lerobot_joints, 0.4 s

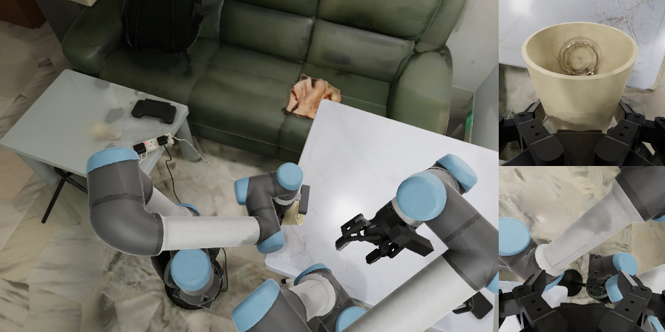R joints -215 -121 87 -17 -87 -229, 109 -149 784, -48 39 -78, -10 87 49, 85. L joints -236 -103 136 -120 -89 24, 295 67 404, -1 6 -100, -99 -17 0, 79. Camera -197 -6 1645, 45 16 -88, 34 -94 0
{"right_j1.pos": -214.8, "right_j2.pos": -121.1, "right_j3.pos": 86.8, "right_j4.pos": -17.5, "right_j5.pos": -87.5, "right_j6.pos": -228.9, "right_grip.pos": 100, "left_j1.pos": -235.7, "left_j2.pos": -103.5, "left_j3.pos": 136.3, "left_j4.pos": -120.0, "left_j5.pos": -88.7, "left_j6.pos": 24.5, "left_grip.pos": 93}

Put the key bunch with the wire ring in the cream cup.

{"right_j1.pos": -192.4, "right_j2.pos": -122.2, "right_j3.pos": 80.2, "right_j4.pos": -26.4, "right_j5.pos": -92.3, "right_j6.pos": -252.1, "right_grip.pos": 100, "left_j1.pos": -235.7, "left_j2.pos": -103.5, "left_j3.pos": 136.3, "left_j4.pos": -120.0, "left_j5.pos": -88.7, "left_j6.pos": 24.5, "left_grip.pos": 57}
